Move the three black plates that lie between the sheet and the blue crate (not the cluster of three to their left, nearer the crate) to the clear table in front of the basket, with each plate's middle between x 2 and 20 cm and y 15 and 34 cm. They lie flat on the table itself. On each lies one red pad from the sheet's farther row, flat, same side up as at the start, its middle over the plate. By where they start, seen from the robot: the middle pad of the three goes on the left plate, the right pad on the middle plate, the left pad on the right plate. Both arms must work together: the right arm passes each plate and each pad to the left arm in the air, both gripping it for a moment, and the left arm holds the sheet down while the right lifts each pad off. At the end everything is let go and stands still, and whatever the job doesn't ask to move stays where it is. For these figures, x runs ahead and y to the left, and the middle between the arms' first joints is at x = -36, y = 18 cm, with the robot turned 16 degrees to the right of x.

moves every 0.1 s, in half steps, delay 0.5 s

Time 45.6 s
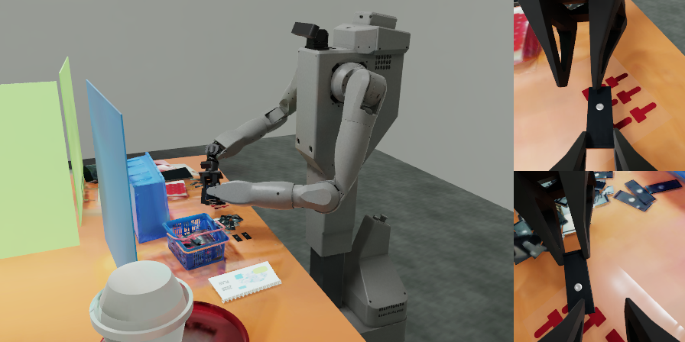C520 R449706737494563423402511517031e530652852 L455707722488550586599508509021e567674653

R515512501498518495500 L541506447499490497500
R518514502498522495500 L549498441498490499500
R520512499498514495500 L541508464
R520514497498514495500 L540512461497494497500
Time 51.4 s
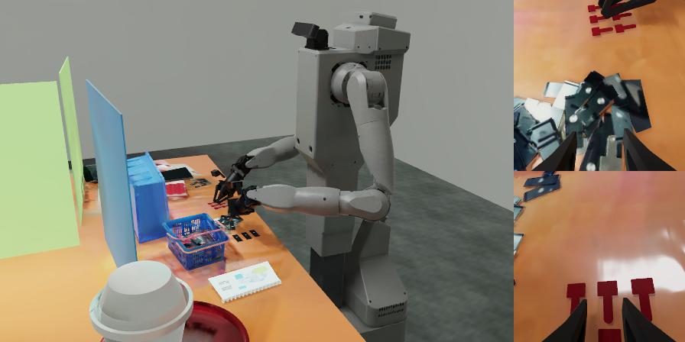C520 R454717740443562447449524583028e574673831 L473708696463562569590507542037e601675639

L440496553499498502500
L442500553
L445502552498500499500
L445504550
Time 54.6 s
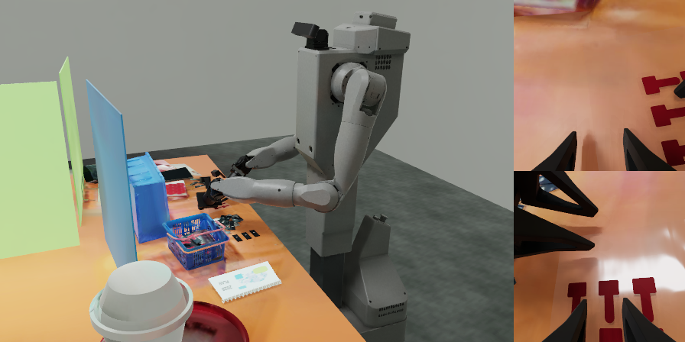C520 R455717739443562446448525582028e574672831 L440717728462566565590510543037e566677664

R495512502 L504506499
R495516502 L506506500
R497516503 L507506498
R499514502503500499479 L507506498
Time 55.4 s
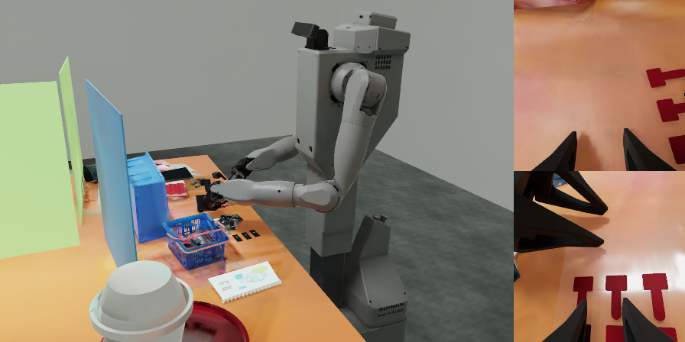C520 R455719738444560443445525580028e573672833 L440719727461566565590511543037e566677664

R503508499
R503506499
R504508501
R504508501
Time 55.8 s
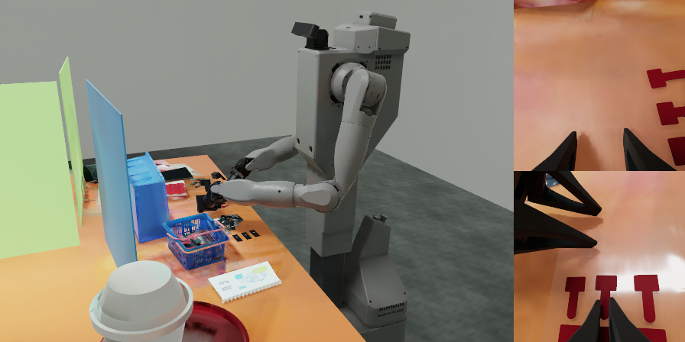C520 R454719739444560444445524580007e572672833 L440719727461565565590511543037e566677664

R502506501
R502506501
R502506501
R504508501
R504508501
R501498498
R499488497
R500484500
R498478499
R496474499
R498472499
R496474501499492502500 L490492503
R495482502499482502500 L482482504
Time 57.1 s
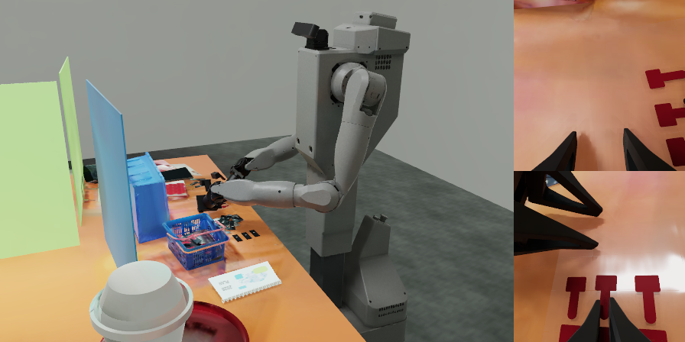C520 R455719739445562444445524580007e572672833 L440719727461565565590511543037e566677664

R492482505501470503500 L484472503
R485476505502464505500 L487468500
R479472510502464505500 L490468498501502503500
R477470511502464505500 L491470497503504503500
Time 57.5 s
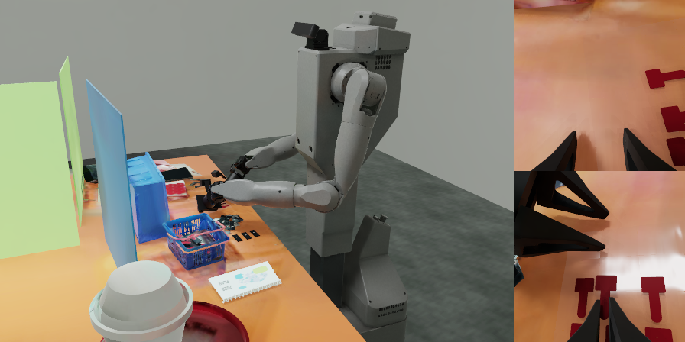C520 R456716738447562442444525579007e570671835 L440719727461565565590511543037e566677664

R477472511502462505500 L495466492507514505500
R473474509500462506500 L497458490511522506500
R467474514500464506500 L501456485513524505500
R465476515502464507500 L509462480513524505500
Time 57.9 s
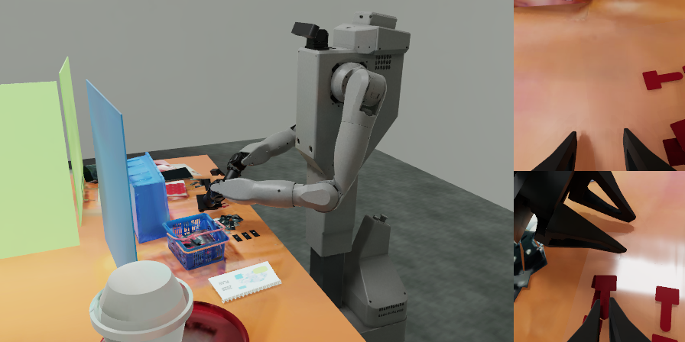C520 R457713737463562431427527562007e559665844 L441718728464566566590508542037e565677663

R464478512502464507500 L517474489515526505500
R462480512502466507500 L517482500513524505500
R465482509500480506500 L504488501508514503500
R471486504500484506500 L495490507505508504500
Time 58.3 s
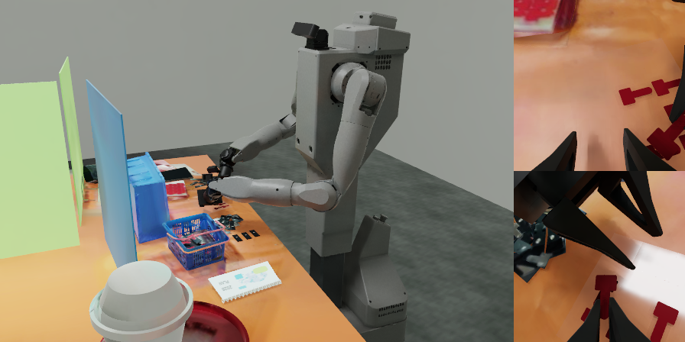C520 R456710738484561423412527539007e544658851 L445711731475560576596506527037e563676662

R484492503499482504500 L493492512505508504500
R486496503499482502500 L493494512506508502500
R480488503499486504500 L491494512505506504500
R480488501500490506500 L488488510505504504500
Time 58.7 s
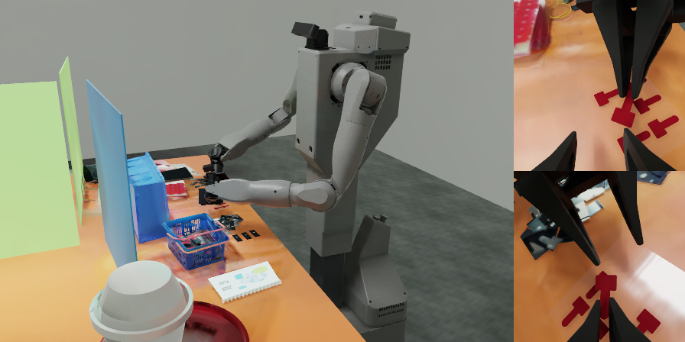C520 R452709740501562422405526519007e532652853 L449709730487553584599505512037e562674659

R483490500501488504500 L488488510
R489494500499484502500 L488492510
R483492500499484504500 L488492510501500504500
R484488498498492506500 L487492506
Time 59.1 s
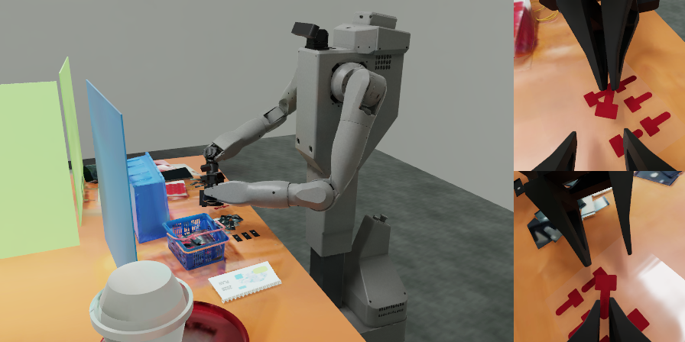C520 R451709741511562422404526507007e526651852 L451711732492551586600505506037e560674659

R486488497 L487490502
R494492498 L486488497
R497494497 L486488497
R497494497 L486488497
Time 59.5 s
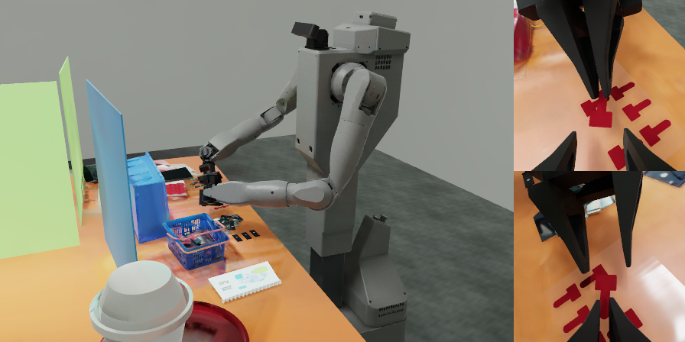C520 R450709742519562424403526498007e522650850 L451711734494550587600505504037e559674661

R498496499 L486488497
R498498499 L488490498
L494494500
L496498499
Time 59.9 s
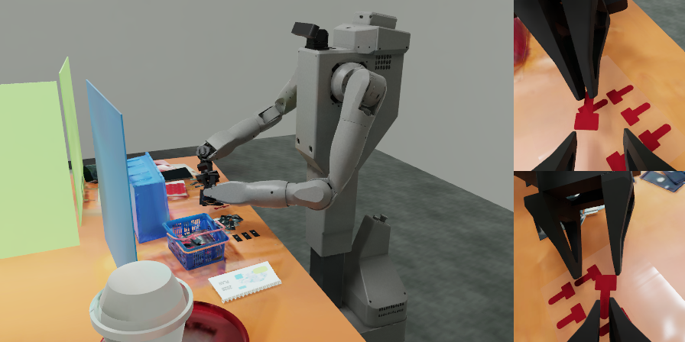C520 R449708742518562424403525497007e521649850 L451711735494549587600505504037e559674661

hold
hold
L499500504500504500500
L497500509500506500500
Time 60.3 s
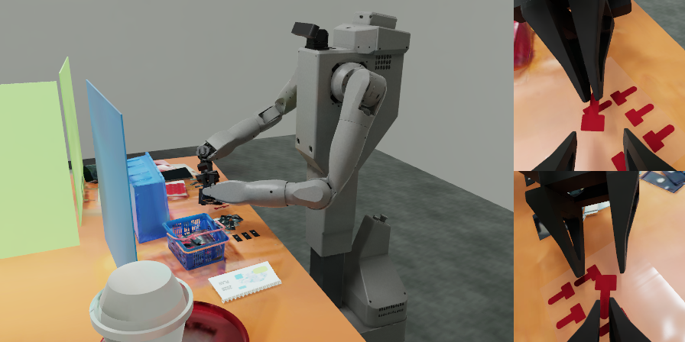C520 R448708742518562424403524497007e521649850 L450710735493549587600506504037e558673661

L491498512500506500500
L495496515501508498500
L496498511501506498500
L498500506500502500476
L500500500500500500476
L503502499500500500488
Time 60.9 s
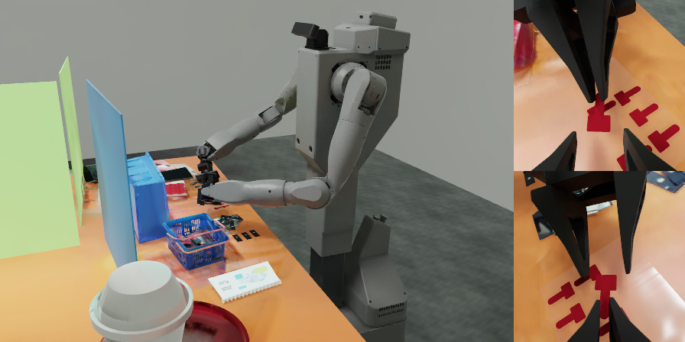C520 R448708742518562424403524497007e521649850 L449710736495549587600507502037e556673662

hold
hold
hold
L500500500500500500506
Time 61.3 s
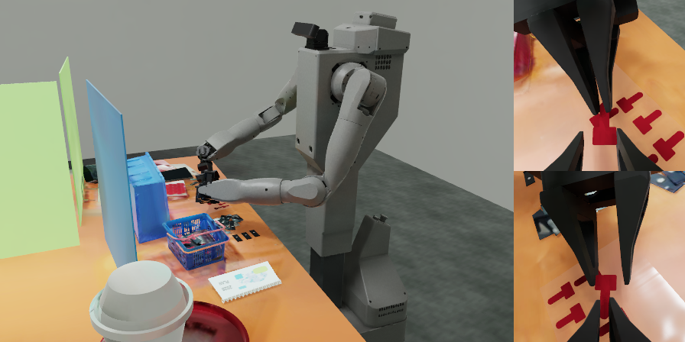C520 R448708742517562424403524497007e521649850 L448710737498549587600506499018e554672663

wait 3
R501500503501498498521
R501500503501498498521
R497498503500510500512 L504498484
R496498505499520502500 L509496469
R505500510501524498500 L519494449500496500500
R516508514501526496500 L526496429498490499500
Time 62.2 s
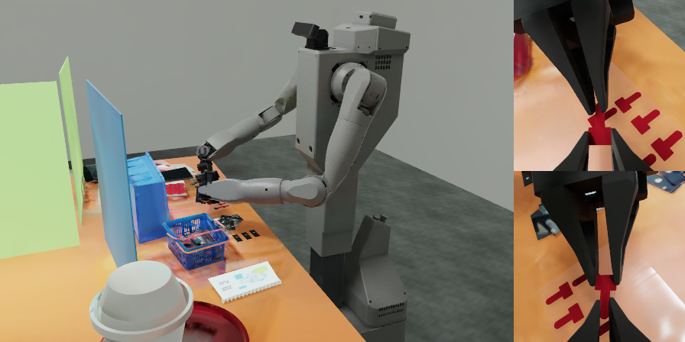C520 R449708742519562424403525496015e521649850 L448710737497549587600506499018e554672663

R516508510501520496500 L524504441497492497500
R518510509499516496500 L531512445497492497500
R509506510501518498500 L530504441499490497500
R507502511498522499500 L538498437498490499500
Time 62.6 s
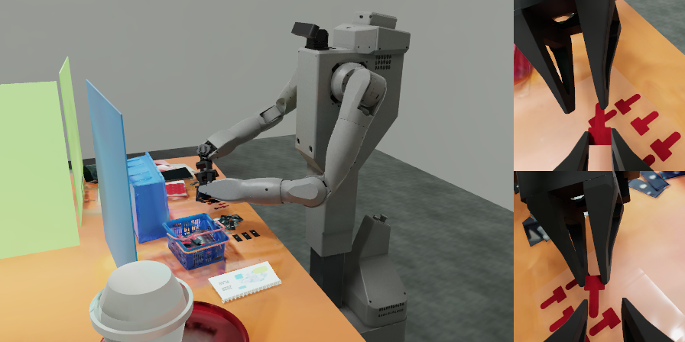C520 R445706743508562422403522508026e524650851 L448707735496549587600508500018e556672660

R515506505499512497500 L528504457499494497500
R520516503499512496500 L527506450497492497500
R513514500501518496500 L528504440497490497500
R514512497499522497500 L537502433498490499500
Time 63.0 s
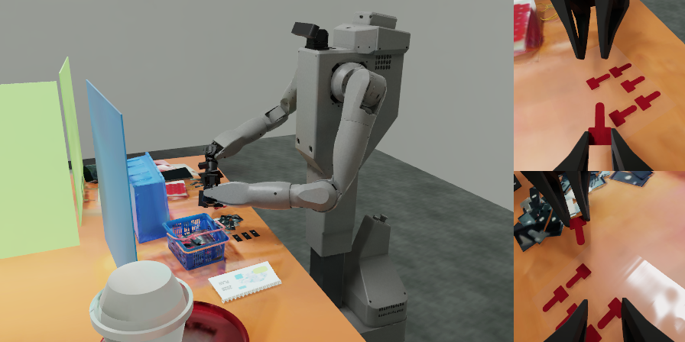C520 R446707745497562422405523522026e530650854 L453707721490550586599508507018e564673652

R518514498499512497500 L529508451499492497500
R518514496499512496500 L529510451497492497500
R507512498499518497500 L531504445498490499500
R508510496498522499500 L539502440498490499500
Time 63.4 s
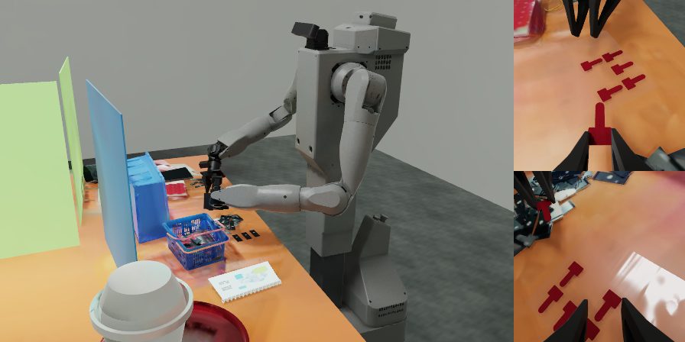C520 R447708746487563423408522534026e536651856 L457706712485551585599508512018e572674647

R515512495499514497500 L531508460499494497500
R520514492498512495500 L530512452497492497500
R508512495499518497500 L530508441499490497500
R508512496499522497500 L537506433498488499500
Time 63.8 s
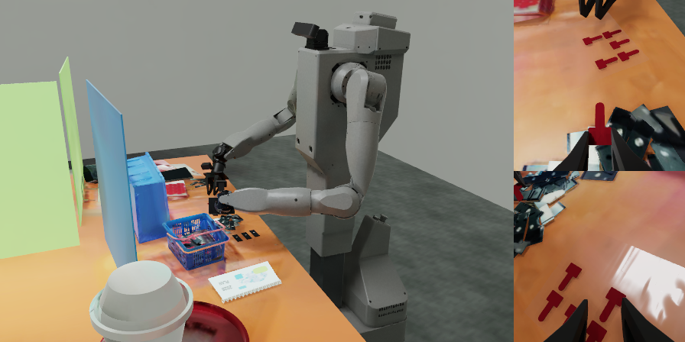C520 R447710746478562425413522544026e542654855 L462706700480552583598508519018e581674641

R514510492497512497500 L531512456497494497500
R515512495499512497500 L534516455497494497500
R507514498501518498500e542526473 L533512446498490499500
R505512498499522497500e549530465 L536510441499488497500
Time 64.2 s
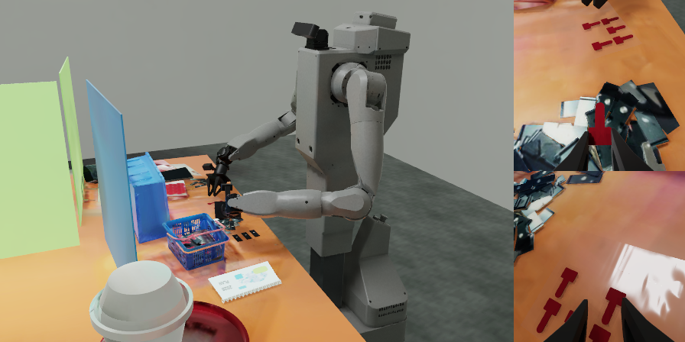C520 R448712746469562429419522555026e548658852 L467706691474552581596508525018e589673636

R512512490497514497500 L531514460499494497500
R516514491497512497500 L530522460497494497500
R507512498499514497500 L527520456499492497500
R504510499501516498500 L527522456499492497500
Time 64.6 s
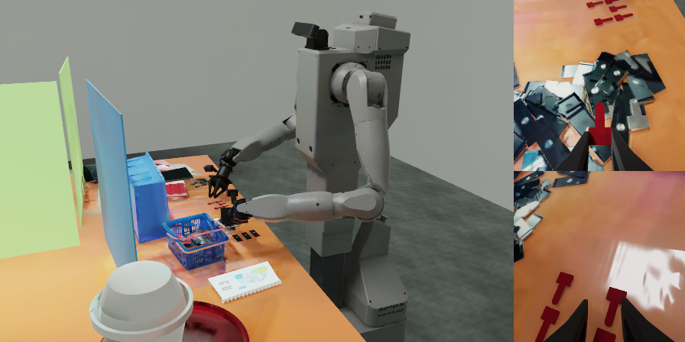C520 R448713746461562433426522564026e555662848 L472708679469554578594508532018e597671631

R506508496498512499500 L527522467499494497500
R509506493498508499500 L521518471
R506506500 L514510486
R502504501499506497500 L508512490500498500500
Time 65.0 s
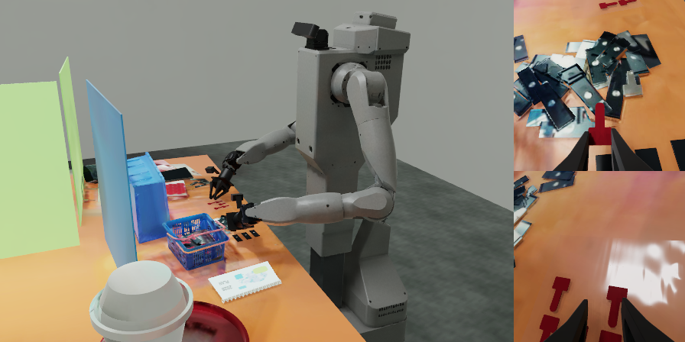C520 R449715746454562437434523571026e561666843 L477710670465555576592508538018e604670629

R500502500498508499500 L507514492
R502504501500508500500 L510518491
R508506496499506497500 L510520491501498498500
R505506498499506497500 L505516491
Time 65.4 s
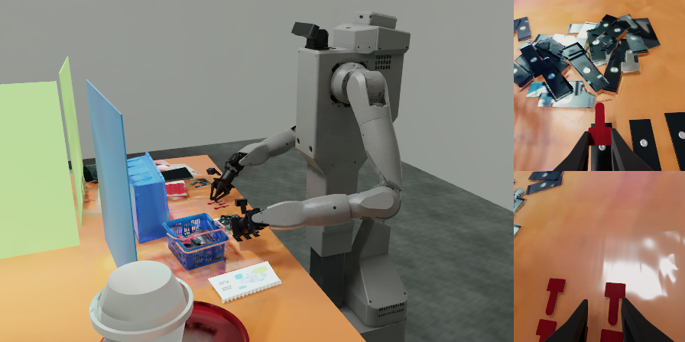C520 R451717745450562440439524575026e565668840 L481714665463556574591507540018e608669628

R505504498498506499500 L507516492
R505504498498504499500 L507514492501498498500
R504504499 L504510495
L503506499
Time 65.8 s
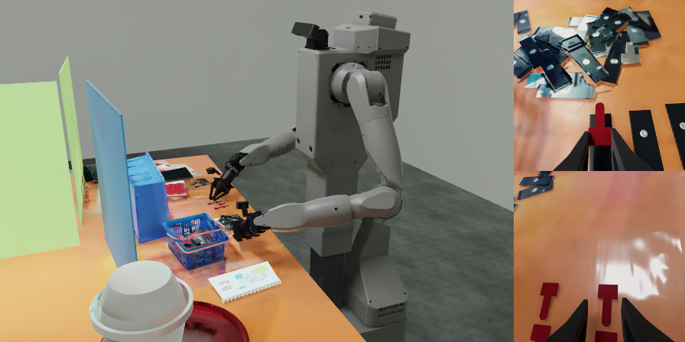C520 R449716746447562443442523578026e567669838 L481716664462556574591508541018e609669628

hold
hold
hold
L503500499500500500514
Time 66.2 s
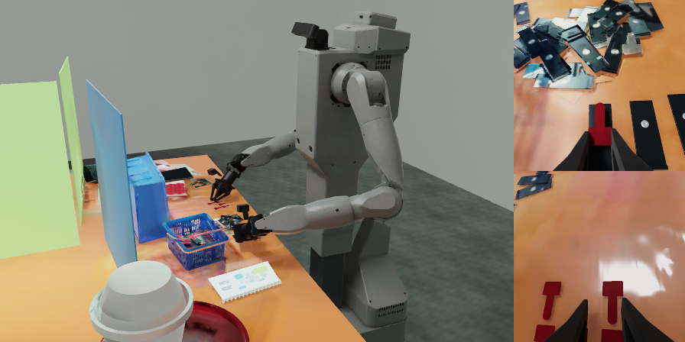C520 R450717745446562443444524580026e569670837 L482718662462556574591507542018e610669628

L502498501500500500512
L502490501500500500507
L500484500
L499472504498500499500
L495464507
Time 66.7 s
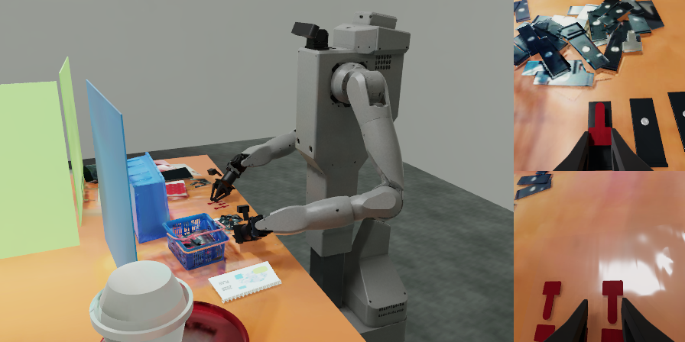C520 R450717745446562443445524580026e569670837 L482718662462556574590507542022e610669628

L483458528496500501500
L470456547
L460462558496500501509
L455470565495502502509
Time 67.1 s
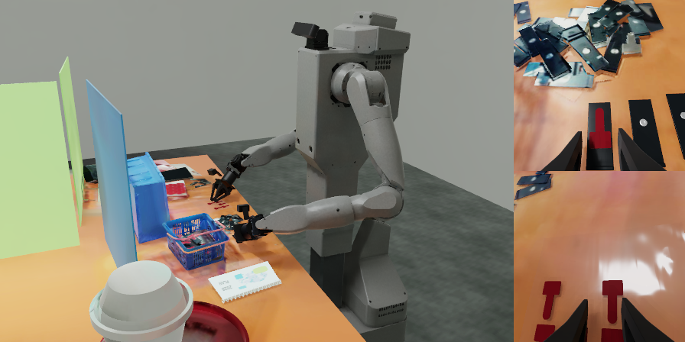C520 R450717745446562443445524580026e569670837 L482716662461556573590507543029e610669628

L453470566497502503505
L453478564
L452484561497500503500
L453486564496500501500
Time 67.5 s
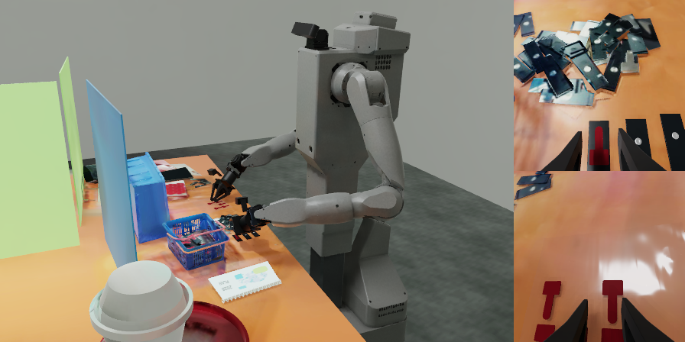C520 R450717745446562444445524580026e569670837 L480711668462559571590505544032e608670628

L453492564
L452494561497498501500
L452496561
L455498565497500501500
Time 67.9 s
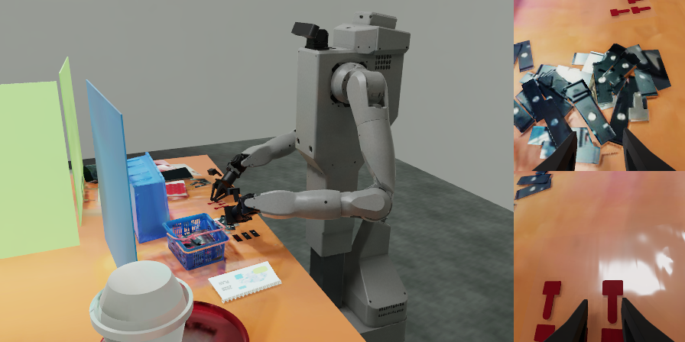C520 R450717745446562444445524580026e569670837 L471707681462560570590507543037e600673634

L453500564496500501500
L454500562
L452500561497500501500
L454504562
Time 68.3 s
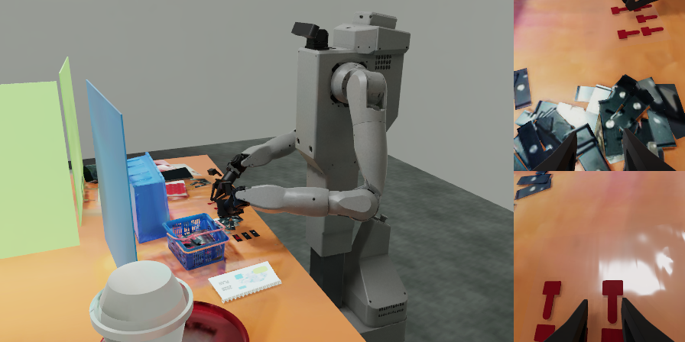C520 R450717745446562444445524580026e569670837 L463707694462562569590507543037e591675640

L454506562496500501500
L457508559
L462508552
L467508543497500501500
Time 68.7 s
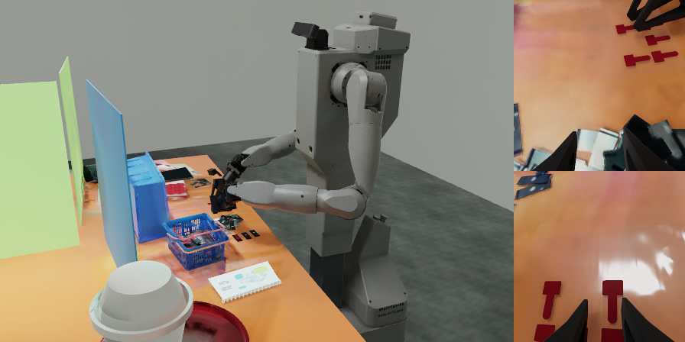C520 R450717745446562444445524580026e569670837 L456709706462563568590508543037e582677648

L473508533
L478504526
L482504519
L484506513
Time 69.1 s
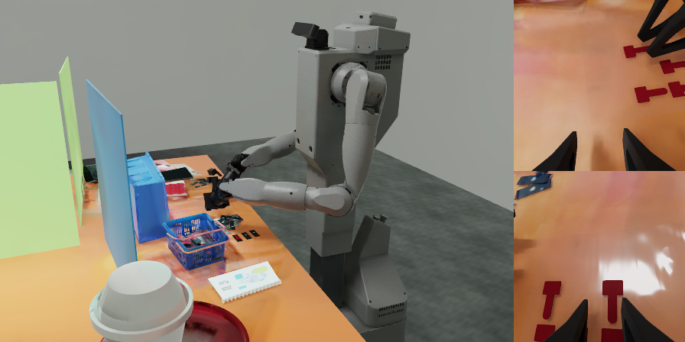C520 R450717745446562444445524580026e569670837 L448712718463565567590508543037e574678655

L488508510497500501500
L488506510
L488504510
L487504512
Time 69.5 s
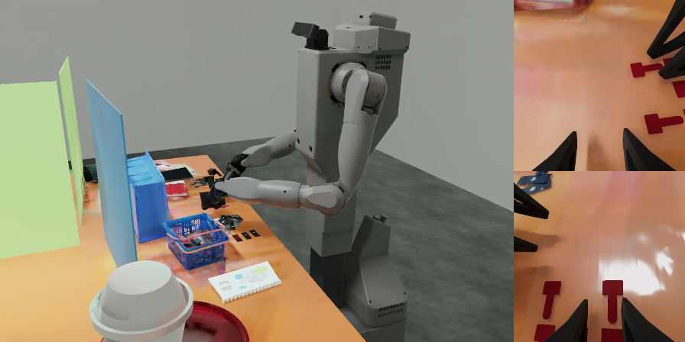C520 R450717745446562444445524580026e569670837 L444714724463565566590508543037e570678660

L490502511497500501500
L494500506
L495496502
L494496498
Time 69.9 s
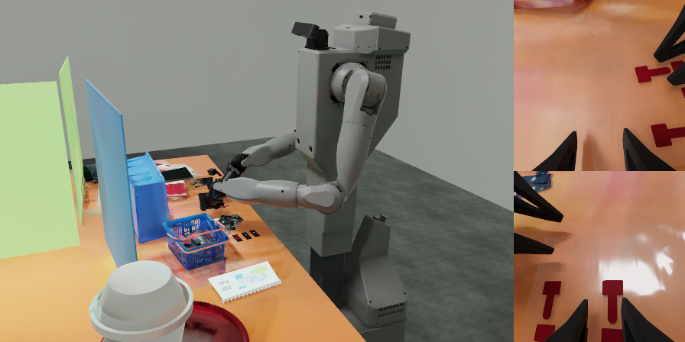C520 R450717745446562444445524580026e569670837 L443716726463566565590508543037e568677662

L494498498
L496498499
L496498499
L496496499
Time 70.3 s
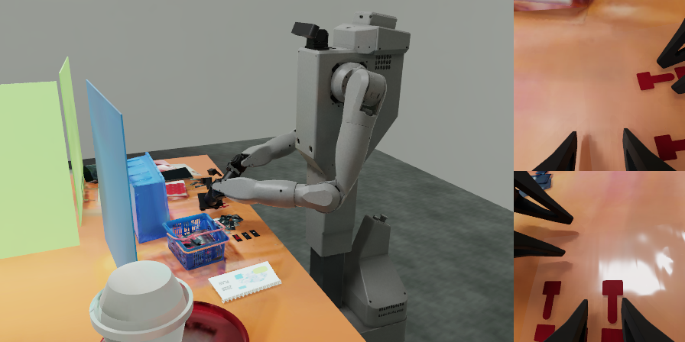C520 R450717745446562444445524580026e569670837 L442717727463566565590508543037e567677663

L498496499
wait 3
R500506500500502500500 L503512499
R498510499 L506522496
R499510497 L508526495
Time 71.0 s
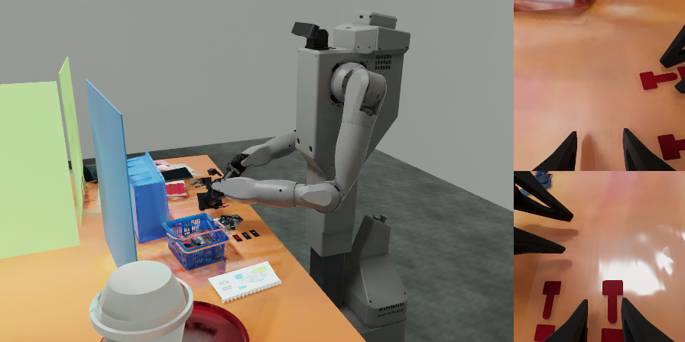C520 R450717745446562444445524580026e569670837 L442717727462566565590509543037e567677663

R498508499502502501500 L506524494
R498508499 L506520494
R499504497 L506514496
R499508497 L505510498
R498512499 L505510498
R501516498 L505510498
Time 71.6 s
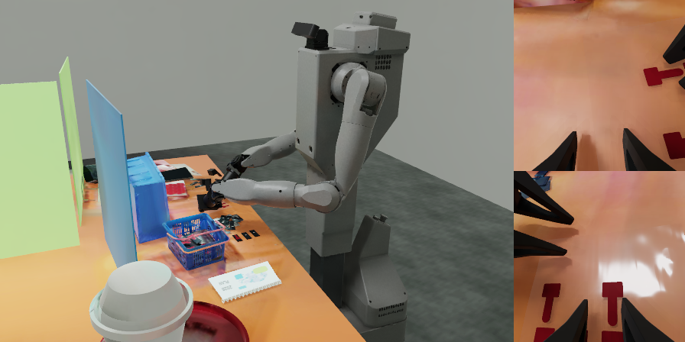C520 R450718745444562444446524581026e569670836 L441719726462566565590510543037e567677663

R502516501 L505508498
R502514501501498498480 L504506499
R503512499503498497480 L504506501
R507512498501498496492 L504504501
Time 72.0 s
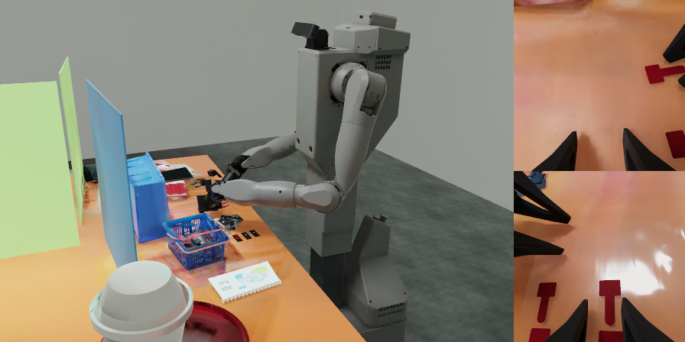C520 R450719745443561445447524581026e570671835 L441719726461566565590511543037e567677663

R508510496 L504504499
R506508496 L503506499
R506506496 L502504501
R506506496
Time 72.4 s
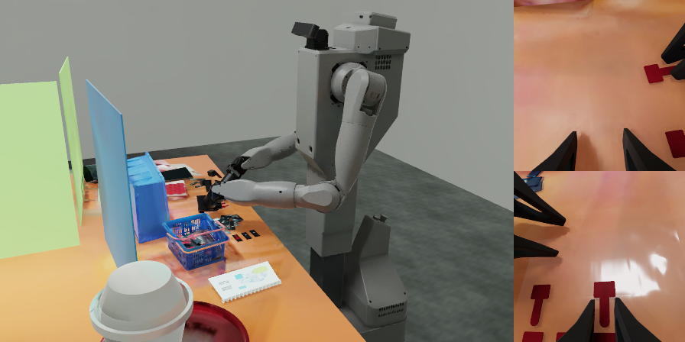C520 R449719746442561445447523581007e570671835 L441719726461565565590511543037e567677663

R506506496
R506506496
R506506496
R506506496
R505506498
R506506496
R506506496
R504496495
R502488494
R502484494
R499480496
R498474499
R497470501
R496476501499490502500 L492494504
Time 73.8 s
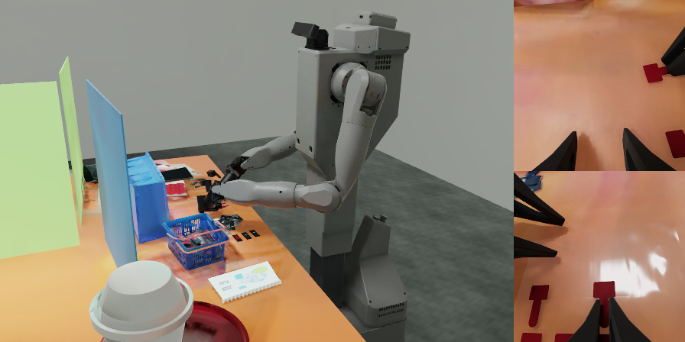C520 R449719745443561445447523581007e569671835 L441719726461565565590511543037e567677663

R494486504501480503500 L483484505
R491484507503470503500 L484474503
R486482510503466503500 L489466500
R481476510502464505500 L492462499501504503500
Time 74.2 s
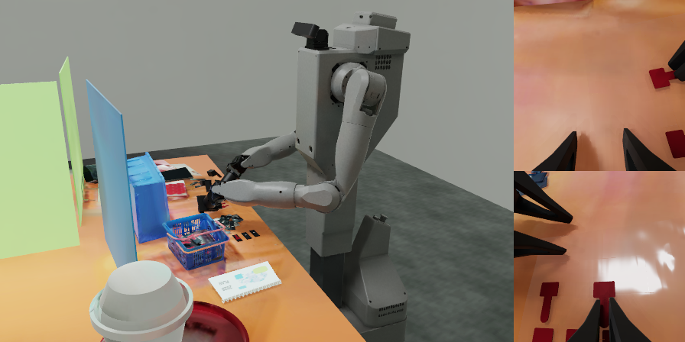C520 R450717744445562444446525580007e568670837 L441719726461565565590511543037e567677663

R479476510502462505500 L490462498504508506500
R481476506502462505500 L492458499509516505500
R478476507502464505500 L496454499513524505500
R476474506502464505500 L499446491516528508500
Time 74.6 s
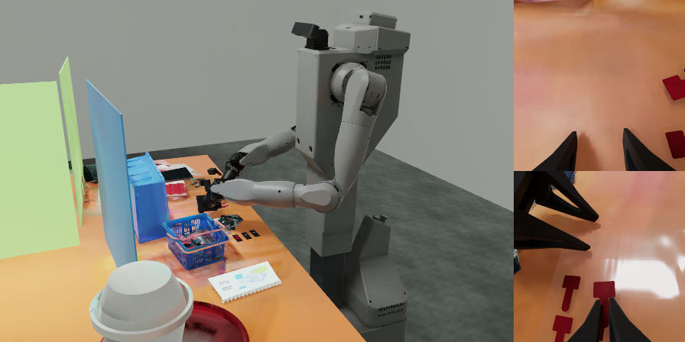C520 R452715743458562433432527568007e561666843 L441719726462567564590508544037e566677663

R478474503502462507500 L508448490516528508500
R474474501502462507500 L513460498515528505500
R472474500502466507500 L515472512513526505500
R472478500500480506500 L501476509509516505500
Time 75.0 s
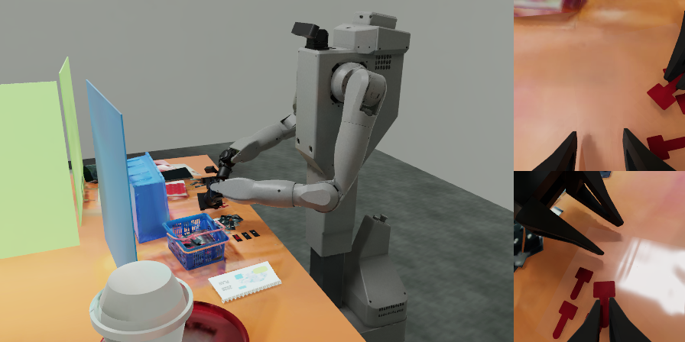C520 R453712742478562424416527546007e547658851 L444716730471563572594505533037e565676662

R475482497500484506500 L496480516509512505500
R485488495501482504500 L494484517507510505500
R489494496501482503500 L494484517507510505500
R481486495499486504500 L494480521506510506500
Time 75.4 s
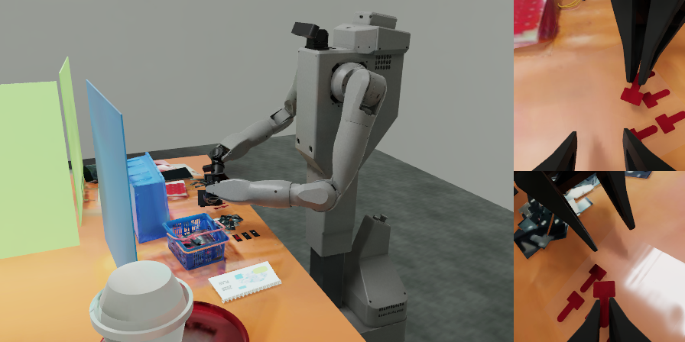C520 R452710742500562422406526521007e534653853 L448711729485555582599505515037e562674659

R481486495499490504500 L490478516506506506500
R484490496501488504500 L489480513505504504500
R489494496501484504500 L489482513
R489494496499484504500 L488482515
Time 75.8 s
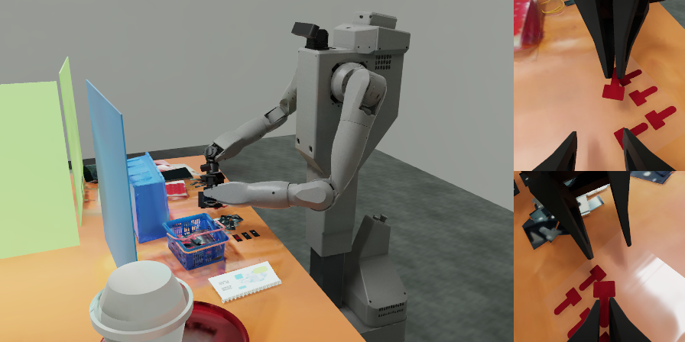C520 R452710741510562422404526509007e527651852 L450712731491552585600504508037e560674659

R484490496499492504500 L490480511502502505500
R486490497 L490480505502502505500
R492492497 L489480500
R496494499 L487480500
